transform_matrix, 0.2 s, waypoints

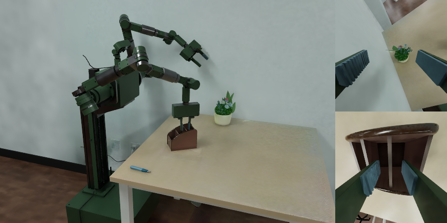R 472 -79 117, 0 1 -100, 83 56 1, 39. L 455 370 431, 78 1 -63, -31 -86 -40, 86. Camera 946 -1674 827, -32 88 -34, 94 34 0
right matrix: -0.562 0.827 -0.003 0.472 0.827 0.562 0.014 -0.079 0.013 0.005 -1.000 0.117; gripper: 0.039
left matrix: 0.543 -0.312 0.780 0.455 -0.511 -0.860 0.011 0.370 0.667 -0.404 -0.626 0.431; gripper: 0.086

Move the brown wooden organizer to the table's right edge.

right matrix: -0.557 0.831 0.002 0.473 0.831 0.557 0.003 -0.080 0.001 0.003 -1.000 0.102; gripper: 0.024
left matrix: 0.542 -0.312 0.780 0.455 -0.510 -0.860 0.011 0.371 0.668 -0.404 -0.625 0.432
